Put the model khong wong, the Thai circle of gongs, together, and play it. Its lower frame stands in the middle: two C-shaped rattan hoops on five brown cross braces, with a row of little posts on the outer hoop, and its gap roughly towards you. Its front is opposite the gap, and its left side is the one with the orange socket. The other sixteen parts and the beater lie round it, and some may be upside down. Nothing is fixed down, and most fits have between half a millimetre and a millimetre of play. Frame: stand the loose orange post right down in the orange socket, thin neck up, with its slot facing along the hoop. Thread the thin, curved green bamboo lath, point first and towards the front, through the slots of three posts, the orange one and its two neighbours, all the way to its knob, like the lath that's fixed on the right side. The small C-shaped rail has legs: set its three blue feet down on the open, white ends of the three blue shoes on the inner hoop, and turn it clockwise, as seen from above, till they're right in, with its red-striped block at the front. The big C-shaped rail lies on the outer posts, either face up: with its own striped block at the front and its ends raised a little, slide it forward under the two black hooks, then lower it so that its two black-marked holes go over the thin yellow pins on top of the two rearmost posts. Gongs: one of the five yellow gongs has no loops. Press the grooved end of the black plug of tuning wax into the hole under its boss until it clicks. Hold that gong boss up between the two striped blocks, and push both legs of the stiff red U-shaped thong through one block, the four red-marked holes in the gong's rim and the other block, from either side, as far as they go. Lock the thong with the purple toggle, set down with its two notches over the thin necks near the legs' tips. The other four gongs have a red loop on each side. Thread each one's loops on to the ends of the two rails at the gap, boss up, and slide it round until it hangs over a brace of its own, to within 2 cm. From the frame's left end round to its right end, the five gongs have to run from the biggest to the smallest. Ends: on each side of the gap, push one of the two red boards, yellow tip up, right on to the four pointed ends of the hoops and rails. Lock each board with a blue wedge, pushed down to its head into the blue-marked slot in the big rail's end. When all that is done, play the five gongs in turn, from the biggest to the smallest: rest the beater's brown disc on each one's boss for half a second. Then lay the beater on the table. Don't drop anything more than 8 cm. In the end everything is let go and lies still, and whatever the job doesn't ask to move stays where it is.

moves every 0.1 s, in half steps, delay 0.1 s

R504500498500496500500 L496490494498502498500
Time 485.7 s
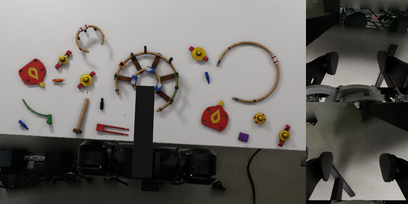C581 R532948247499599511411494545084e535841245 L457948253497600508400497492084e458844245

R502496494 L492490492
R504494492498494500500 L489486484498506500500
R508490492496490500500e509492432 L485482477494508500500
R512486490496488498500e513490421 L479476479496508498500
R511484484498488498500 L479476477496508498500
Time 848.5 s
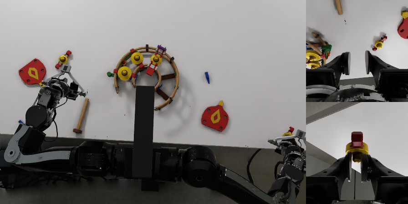C581 R632872276531578555411503546016e589796220 L423855326512589544404499528030e396802255

R475534533504528494490e439602487
R474528543508538494490e426616501
R466524549512546497490e417620518
R460516552514552503490e411616536
R456512548514552509490e412602550
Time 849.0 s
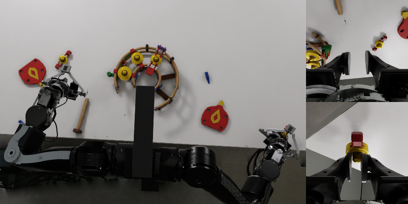C581 R628879281552576539432509573016e574818220 L423855326512589544404499528030e396802255

R454506544514548511490e418584555
R457504536514538511490e434562551
R469502529510524508490e455538536
R485500517506510504490e481516519
R496498510
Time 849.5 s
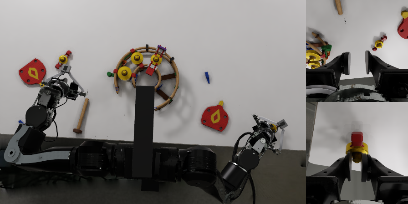C581 R619881286556577529454499589016e561832228 L423855326512589544404499528030e396802255

R502496504
R500498504
R500498504
R500498504
R500498504
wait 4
R500504502
R498508502
R498512500
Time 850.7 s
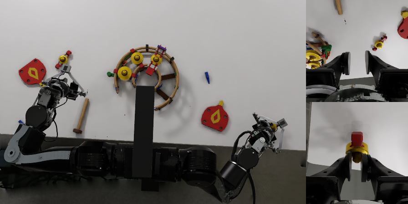C581 R620880288557576531454498589016e560832229 L423855326512589544404499528030e396802255

R500512496
R500512496
R498512498
R498510498
R498510498
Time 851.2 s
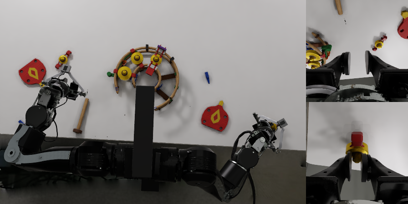C581 R620882288557576531454498589016e560833229 L423855326512589544404499528030e396802255

R500510498
R498510498
R498510498
R498510496
R498510496
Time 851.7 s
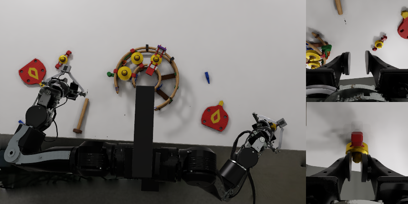C581 R620883288557576531454498589016e560833230 L423855326512589544404499528030e396802255

R498510496
R500510498
R500508498
R498508498
R498508498
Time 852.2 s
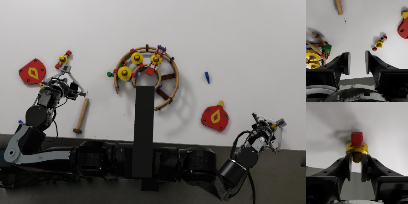C581 R620884288557576531454498589016e559833230 L423855326512589544404499528030e396802255

R498508496
R500506496
R500504496
R500504496
R500504496
R500502496
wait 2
R500502498500500498516
R500502500500498498516
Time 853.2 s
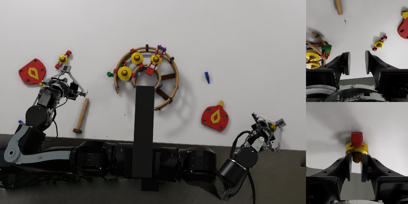C581 R620885288558576531454499589017e559833230 L423855326512589544404499528030e396802255

R498502500500498500513
hold
hold
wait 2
R498488498
R498476496
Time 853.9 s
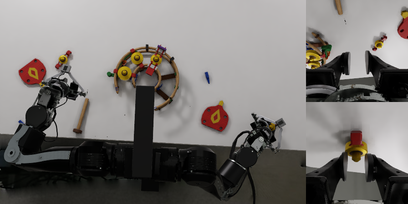C581 R620884288557576531453499588030e559833230 L423855326512589544404499528030e396802255

R498466498
R500466496
R502464496
R502464496
R502468496500502500500
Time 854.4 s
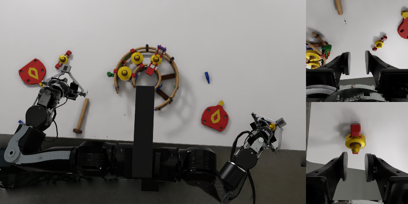C581 R618878287557576531453499588030e560832227 L423855326512589544404499528030e396802255

R502468498
R502464500
R502462500
R502464498
R502464498
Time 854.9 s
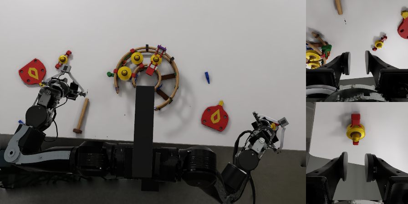C581 R618870287557577530454499589030e562830226 L423855326512589544404499528030e396802255

R502464498
R502466500
R502468500502502498507
R502466500502502498507
R504464500
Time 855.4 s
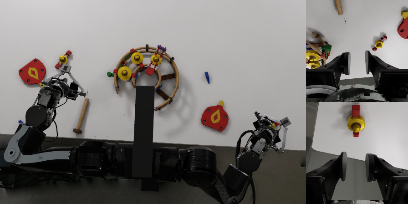C581 R618863287557577530454499589037e564829225 L423855326512589544404499528030e396802255

R506462500
R504462502e504500506
R502462502e504502508
R504466502
R502478504
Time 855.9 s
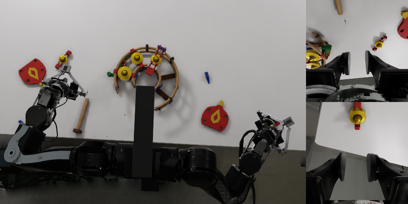C581 R617857286556577530454499589037e565828225 L423855326512589544404499528030e396802255

R504488502
R502494502
R502494502
R502494502
R502494502
R502496502
hold
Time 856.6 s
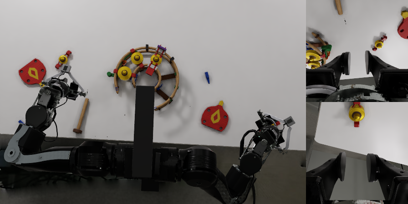C581 R618856286557576530454499589037e566828225 L423855326512589544404499528030e396802255

hold
R502500500500498498500e500498498
R506504504498496496500e502498498
R510510506496490492500e506494496
R516516509496484490500e508492494
R516524511496480488500e510490492
R517532513494478488500e514486489
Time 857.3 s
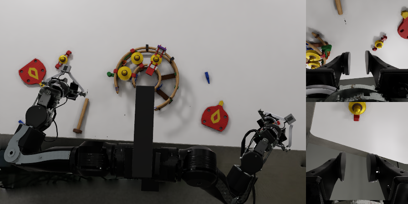C581 R622856289561571535447503585037e567827224 L423855326512589544404499528030e396802255

R515538515494474488500e515484487
R513540515495470486500e517482487
R509544514497468488500e517480485
R503548512498468490500e519478487
R500550508500468492500e521476487
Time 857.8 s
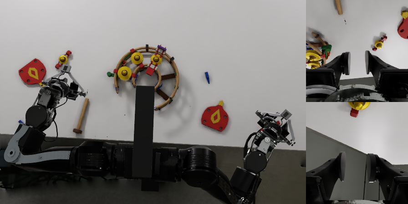C581 R624864295558564550428512568037e571823222 L423855326512589544404499528030e396802255

R494550504502466496500e521476487
R490550494504468498500e519476487
R488546489506470500500e520476489
R485544481506474502500e520474489
R487538475506476504500e520476491
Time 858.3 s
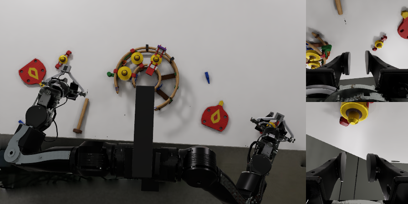C581 R621874297542556571411509545037e576817220 L423855326512589544404499528030e396802255

R487532471506478506500e518476491
R493524466506484506500e516478493
R494518464508486506500e516478493
R494514464508490506500e514480495
R497510466504492506500e512484496
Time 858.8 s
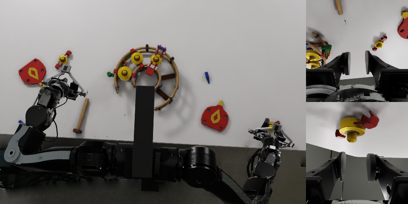C581 R619877292530551581406503534037e579813218 L423855326512589544404499528030e396802255

R499506470502494506500e508486496
R501504476502496504500e506490498
R501504482e504494498
R499504488e502498500
R500502494
